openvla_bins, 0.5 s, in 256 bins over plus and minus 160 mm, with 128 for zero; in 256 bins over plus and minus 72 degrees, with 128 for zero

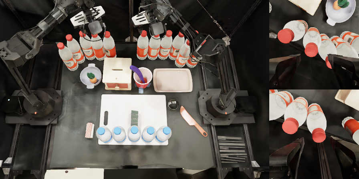R 56 -294 946, -4 35 94, -91 37 -18, 51. L -210 -294 936, -2 36 93, -86 47 -20, 51. Camera 1020, 1 -37 -93

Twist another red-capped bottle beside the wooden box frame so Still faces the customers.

126 128 128 129 128 128 210 128 128 129 128 128 128 210
